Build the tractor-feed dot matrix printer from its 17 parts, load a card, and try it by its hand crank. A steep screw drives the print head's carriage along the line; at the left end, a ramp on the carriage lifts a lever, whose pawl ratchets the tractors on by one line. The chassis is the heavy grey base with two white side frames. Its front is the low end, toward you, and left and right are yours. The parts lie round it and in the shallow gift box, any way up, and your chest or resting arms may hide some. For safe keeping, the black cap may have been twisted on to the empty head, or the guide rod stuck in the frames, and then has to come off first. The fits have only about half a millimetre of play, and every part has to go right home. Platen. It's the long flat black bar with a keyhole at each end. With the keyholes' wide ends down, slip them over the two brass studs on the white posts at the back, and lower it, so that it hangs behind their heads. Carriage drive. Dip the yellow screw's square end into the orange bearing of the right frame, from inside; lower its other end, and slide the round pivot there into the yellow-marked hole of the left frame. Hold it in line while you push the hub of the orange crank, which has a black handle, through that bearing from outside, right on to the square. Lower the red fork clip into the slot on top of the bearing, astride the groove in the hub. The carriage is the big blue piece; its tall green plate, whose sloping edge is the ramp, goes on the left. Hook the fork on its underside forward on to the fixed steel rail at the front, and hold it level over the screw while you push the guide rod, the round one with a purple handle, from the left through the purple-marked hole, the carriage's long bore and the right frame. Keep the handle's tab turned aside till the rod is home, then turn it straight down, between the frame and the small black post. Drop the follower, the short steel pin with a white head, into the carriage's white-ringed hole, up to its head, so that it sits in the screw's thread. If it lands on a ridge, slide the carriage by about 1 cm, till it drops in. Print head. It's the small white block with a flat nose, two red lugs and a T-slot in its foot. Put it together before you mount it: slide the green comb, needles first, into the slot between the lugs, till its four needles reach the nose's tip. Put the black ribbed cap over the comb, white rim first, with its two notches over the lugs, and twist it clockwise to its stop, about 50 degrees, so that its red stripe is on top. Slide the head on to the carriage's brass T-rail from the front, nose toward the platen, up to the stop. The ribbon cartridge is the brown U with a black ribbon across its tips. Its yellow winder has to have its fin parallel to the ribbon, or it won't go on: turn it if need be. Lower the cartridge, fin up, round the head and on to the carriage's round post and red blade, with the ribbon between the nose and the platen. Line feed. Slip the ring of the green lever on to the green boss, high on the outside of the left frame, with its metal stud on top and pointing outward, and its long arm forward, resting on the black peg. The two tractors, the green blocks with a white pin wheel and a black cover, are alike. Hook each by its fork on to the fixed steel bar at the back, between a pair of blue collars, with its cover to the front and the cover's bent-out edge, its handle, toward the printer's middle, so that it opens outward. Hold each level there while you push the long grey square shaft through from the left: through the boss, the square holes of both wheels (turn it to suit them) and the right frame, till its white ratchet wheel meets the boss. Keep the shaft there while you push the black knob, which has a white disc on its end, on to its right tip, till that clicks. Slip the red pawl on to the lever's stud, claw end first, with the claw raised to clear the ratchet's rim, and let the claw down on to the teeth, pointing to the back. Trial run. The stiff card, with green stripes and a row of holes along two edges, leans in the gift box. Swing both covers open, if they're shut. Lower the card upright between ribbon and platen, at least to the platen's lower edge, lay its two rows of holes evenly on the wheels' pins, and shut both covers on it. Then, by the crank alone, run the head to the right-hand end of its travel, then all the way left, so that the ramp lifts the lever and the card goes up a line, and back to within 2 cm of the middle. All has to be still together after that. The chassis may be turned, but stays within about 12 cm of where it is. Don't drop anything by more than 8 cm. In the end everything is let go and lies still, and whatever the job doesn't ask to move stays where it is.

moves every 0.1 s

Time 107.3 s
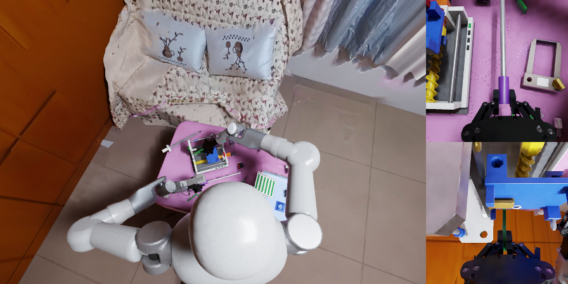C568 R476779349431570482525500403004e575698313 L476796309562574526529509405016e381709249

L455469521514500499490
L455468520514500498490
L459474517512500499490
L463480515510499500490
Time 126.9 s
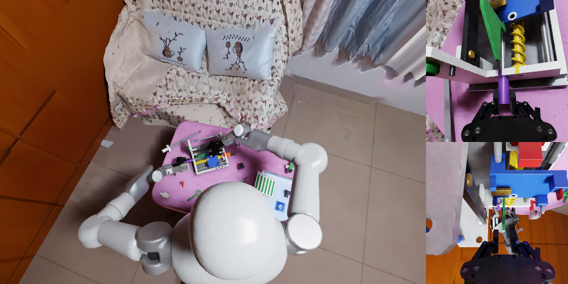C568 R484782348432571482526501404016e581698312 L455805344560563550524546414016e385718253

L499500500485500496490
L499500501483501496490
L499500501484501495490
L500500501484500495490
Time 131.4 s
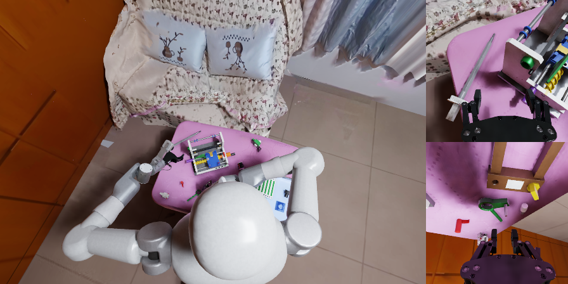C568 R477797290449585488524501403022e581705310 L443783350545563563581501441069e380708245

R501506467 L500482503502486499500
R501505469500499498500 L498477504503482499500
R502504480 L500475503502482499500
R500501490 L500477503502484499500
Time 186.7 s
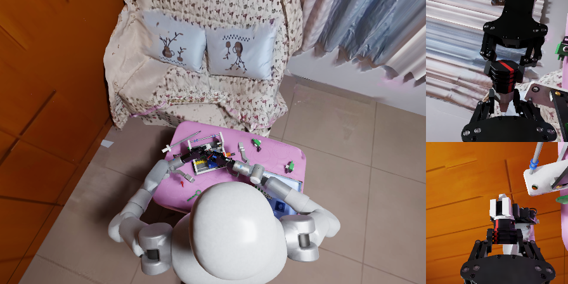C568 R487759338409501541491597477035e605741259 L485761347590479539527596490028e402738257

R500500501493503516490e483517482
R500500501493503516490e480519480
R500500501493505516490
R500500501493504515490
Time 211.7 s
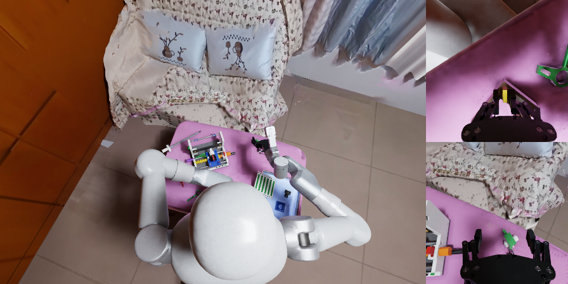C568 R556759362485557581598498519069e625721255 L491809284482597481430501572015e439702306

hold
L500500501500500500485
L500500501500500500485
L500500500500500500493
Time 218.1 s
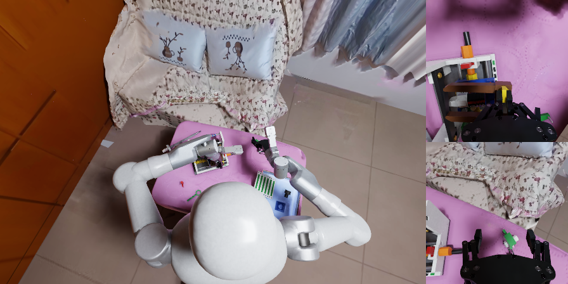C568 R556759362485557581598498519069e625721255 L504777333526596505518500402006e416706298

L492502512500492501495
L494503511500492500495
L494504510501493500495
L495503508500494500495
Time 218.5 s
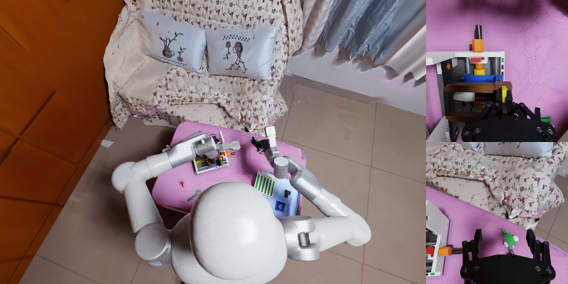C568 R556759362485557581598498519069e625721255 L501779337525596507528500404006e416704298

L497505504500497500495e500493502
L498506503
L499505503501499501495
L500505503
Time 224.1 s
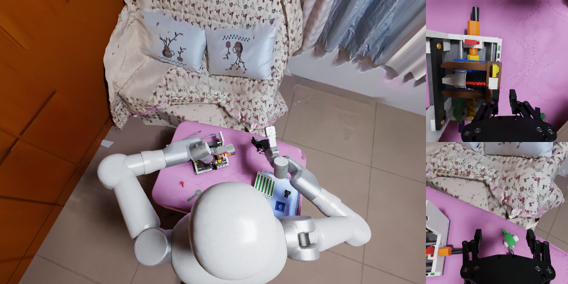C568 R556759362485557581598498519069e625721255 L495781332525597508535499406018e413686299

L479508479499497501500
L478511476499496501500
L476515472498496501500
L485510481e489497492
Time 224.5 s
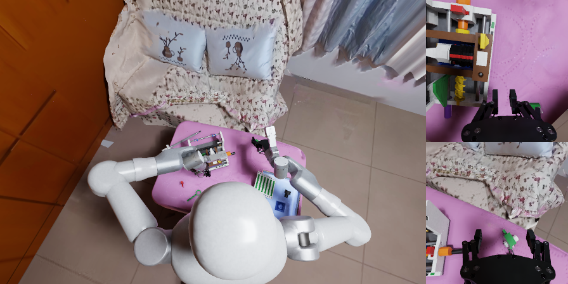C568 R556759362485557581598498519069e625721255 L486785322523597508539498408018e404687293

L485510481498497500500e490496492
L481510479500496501500
L477514473499495502500
L486510480498497501500
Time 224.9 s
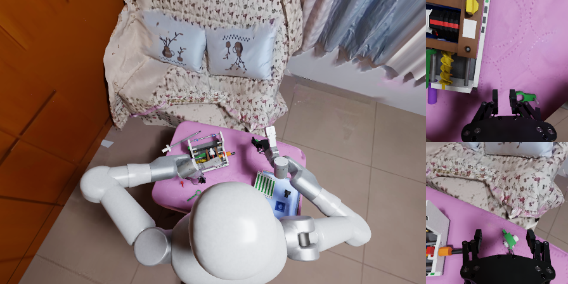C568 R556759362485557581598498519069e625721255 L478789314521597508544498410018e399687288

L487510480498497501500
L483511476499495501500
L479515469498494502500
L486510479498496501500
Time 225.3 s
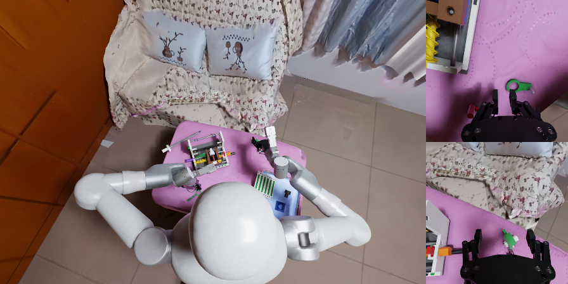C568 R556759362485557581598498519069e625721255 L472793307519598509549499413018e394689284

L487508479498497501500
L485508478499496502500
L485509475499496502500
L489508480499496501500
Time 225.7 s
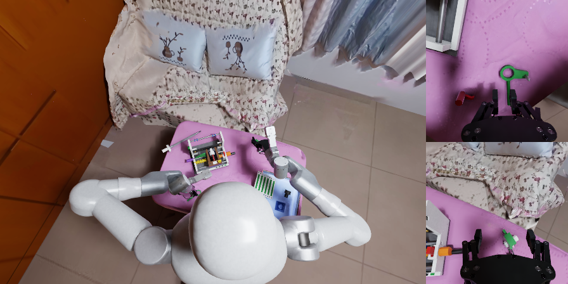C568 R556759362485557581598498519069e625721255 L466796299516598509554499416018e390691278

L492506486
L494504488499498501500
L494503489
L495503489499498501500
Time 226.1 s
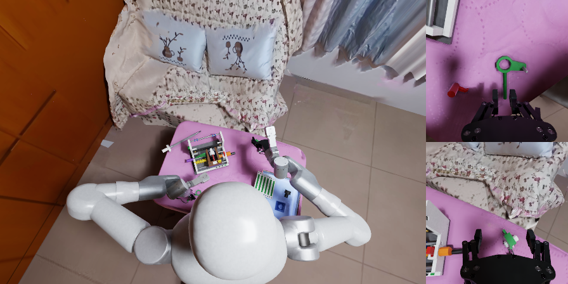C568 R556759362485557581598498519069e625721255 L463798294514599509557499418018e388692275

L496502491e495507490
L497502492e495508490
L497502492
L496502492500498500500
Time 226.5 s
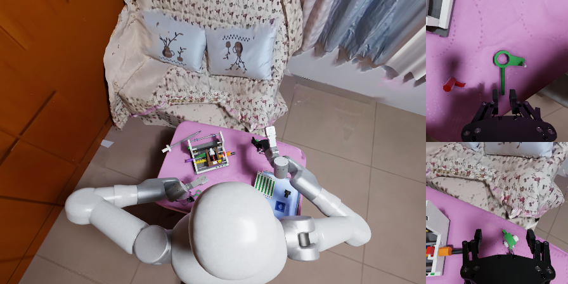C568 R556759362485557581598498519069e625721255 L462798292514599509558500418018e386694272

L497502493
L498502495
L499501498
hold
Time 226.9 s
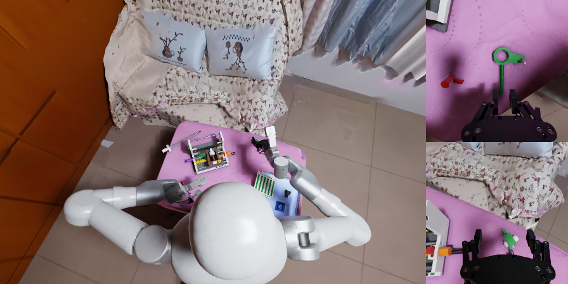C568 R556759362485557581598498519069e625721255 L461799290513599509559500419018e385694270

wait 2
L501509499
L502516500
L502522499
L502522499
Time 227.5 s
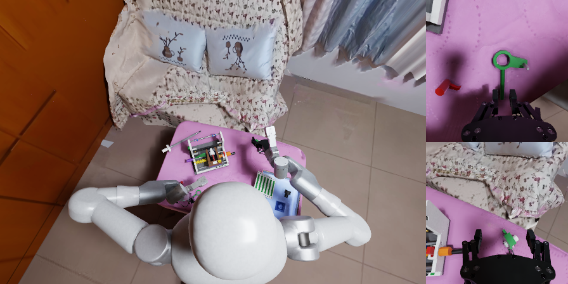C568 R556759362485557581598498519069e625721255 L462805291514599510559500419018e387697273

L501520499
L501511499e502511499
L501509499e501511498
L501510500
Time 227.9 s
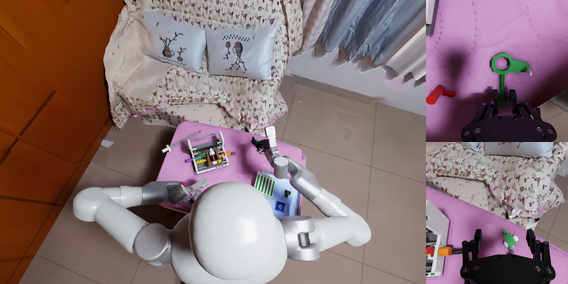C568 R556759362485557581598498519069e625721255 L462809290514599509559500419018e388700273

L501510501
L501508501
L501508501
L500505500
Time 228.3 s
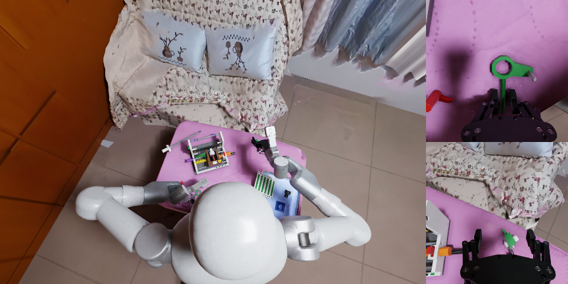C568 R556759362485557581598498519069e625721255 L462813291514599509559500419018e389702274

L500505500500500500492
L500507501500500500492
L500506500500500500494
L501502500
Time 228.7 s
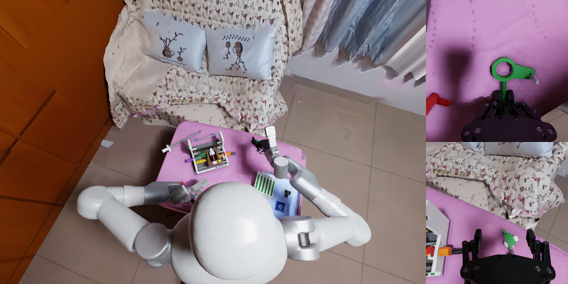C568 R556759362485557581598498519069e625721255 L462815291514599509559499419010e390703275

hold
hold
L500501500500500500490
L500501500500500500490
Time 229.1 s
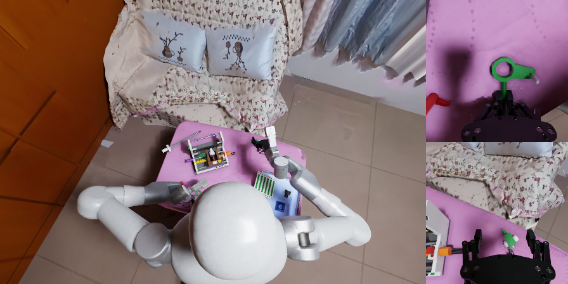C568 R556759362485557581598498519069e625721255 L462815291514599509559499419007e390703275

L500500501500500500493
L500500501500500501493
L500500501500500501493
hold
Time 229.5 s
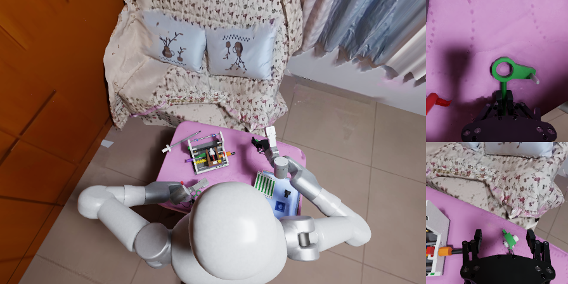C568 R556759362485557581598498519069e625721255 L462815291513599509559500419007e390703275

hold
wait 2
L500492501
L500483501
L503477507500498496493
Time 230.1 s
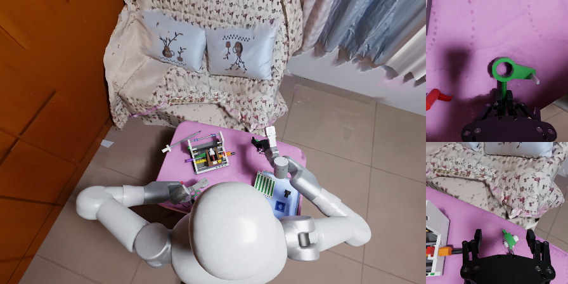C568 R556759362485557581598498519069e625721255 L463811290514599508559498419007e389702274

L506475512499496493493
L508481521497492490493
L511487527496491487493
L509491530497490486493
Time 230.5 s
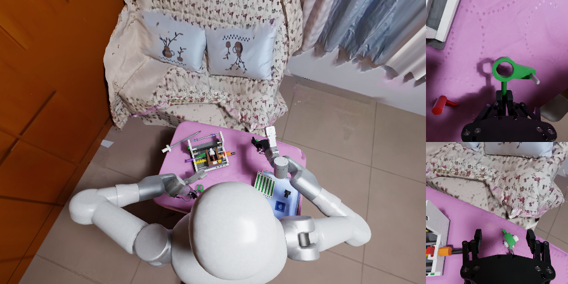C568 R556759362485557581598498519069e625721255 L467804297529596504565483426007e386698271

L508491529497490486493
L506491527496490486493
L504490527496490485493e496503490
L501489525496491485493e495504489
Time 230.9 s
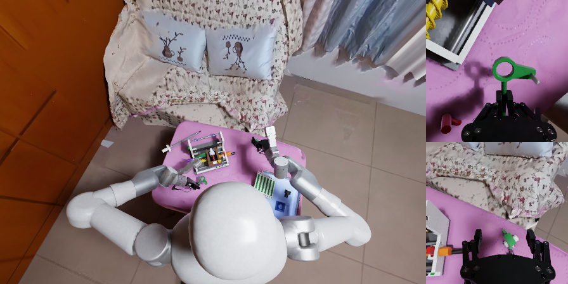C568 R556759362485557581598498519069e625721255 L471800307549587503569464437007e385698269

L499490522496491485493
L496490521496490485493
L493490520496490485493
L489491519497491484493
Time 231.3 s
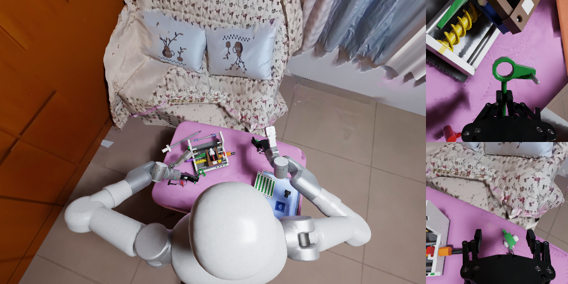C568 R556759362485557581598498519069e625721255 L471796314565576504566447448007e384699266

L487492518497491484493
L484494516496490485493
L483494515496491485493
L482494514497491485493
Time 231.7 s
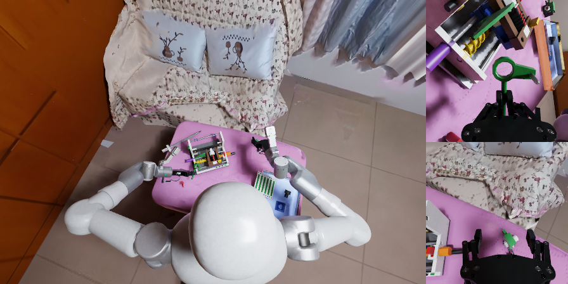C568 R556759362485557581598498519069e625721255 L465792322582557511556427460007e383701264

L482494514498491485493
L482494513497491485493
L482494513497491485493
L485494514498491484493
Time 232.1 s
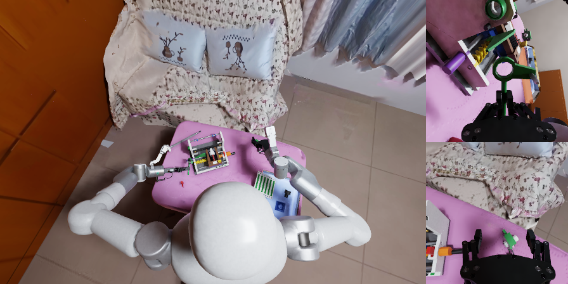C568 R556759362485557581598498519069e625721255 L458788328591537520542414470007e384705264

L486495514498492484493
L488497515498492484493
L490496518498492484493e511525504
L494497519498493484493e514527504
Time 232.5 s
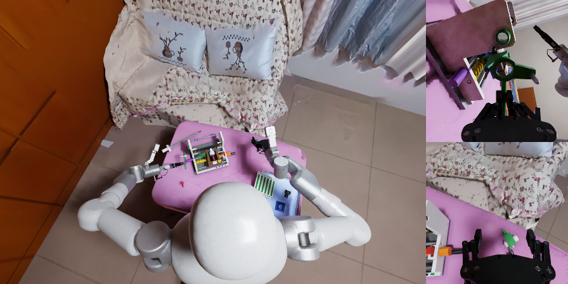C568 R556759362485557581598498519069e625721255 L454784336594515530523406476007e388713266

L497497518499492485493
L500500511499495491493
L502500508499497494493
L504497510500497494493
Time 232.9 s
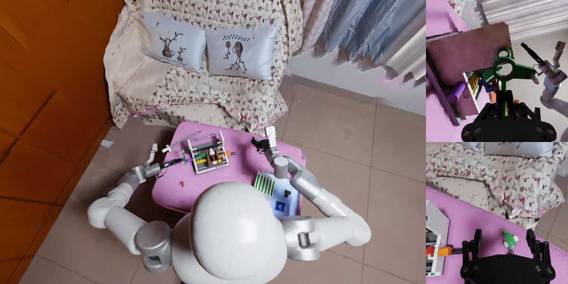C568 R556759362485557581598498519069e625721255 L454784341593503537512403479007e392719268

L505498509500498494493
L504499507500498495493
L505499505500499497493e504509497
L507499503e502507496
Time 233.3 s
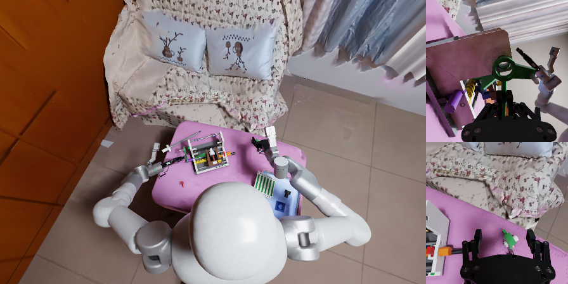C568 R556759362485557581598498519069e625721255 L456783344592498539507402479007e395723268

L507499503
L507500502
L505499501
L502498500
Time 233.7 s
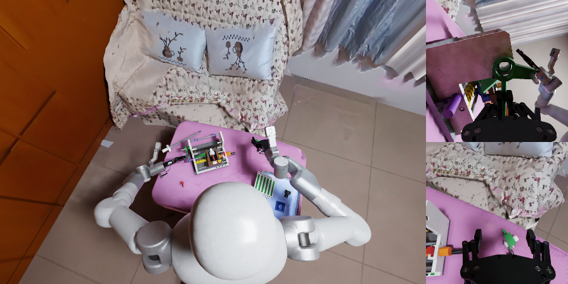C568 R556759362485557581598498519069e625721255 L458783344592498539507402480007e395724268

hold
hold
hold
L500499500500498499493
L500500500501498499493
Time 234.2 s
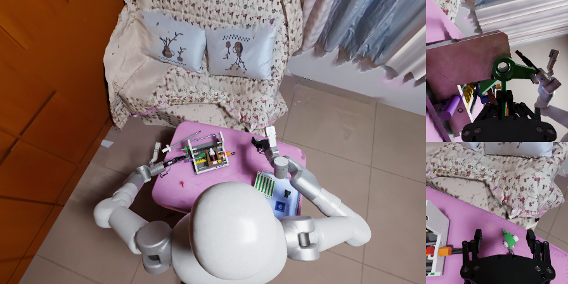C568 R556759362485557581598498519069e625721255 L458783345591497540506402479007e395724268

L503501499
L505500501
L507500501
L507499501
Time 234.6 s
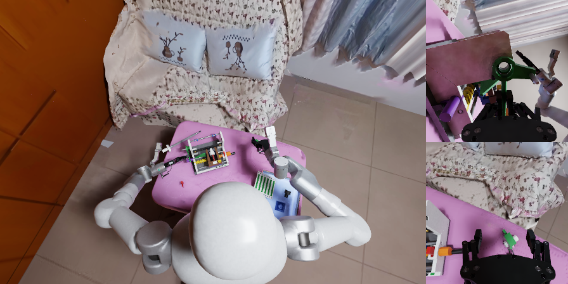C568 R556759362485557581598498519069e625721255 L459783345591497541506402479007e395724268

L507499501e502505496
L506500502e502506495
L506500501
L507500502
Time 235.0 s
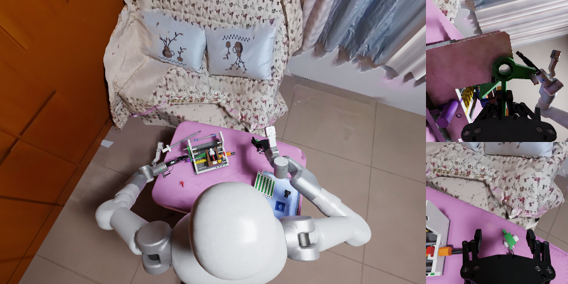C568 R556759362485557581598498519069e625721255 L461783345591497541506402479007e396726267

L505500501
L503500500
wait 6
L502501500502500500493
L501501501505500501493
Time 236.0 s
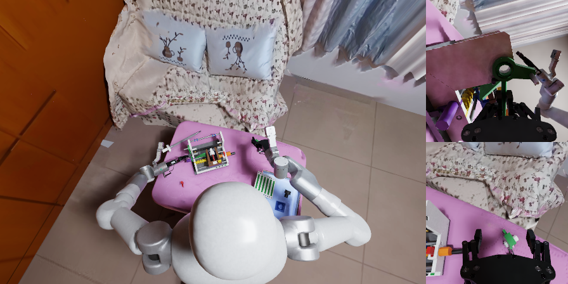C568 R556759362485557581598498519069e625721255 L462783346591496541507403477007e397726267

L501503501508500502493
L501504501510500503493
L501504501511500503493
L501504502511500503493
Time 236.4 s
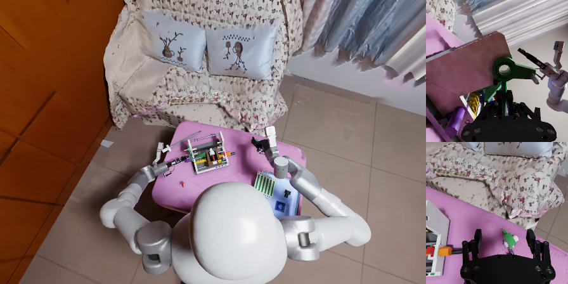C568 R556759362485557581598498519069e625721255 L462785346591494540511408463007e399728268

L501503501509500502493
L501502501506500502493
L501501501503501501523
L501500500501501500523e503505497
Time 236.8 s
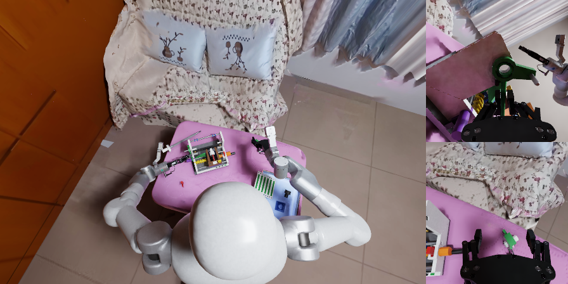C568 R556759362485557581598498519069e625721255 L462786346592493539512411456018e401730269

L501500500500500500519e501504496
hold
hold
L498500500
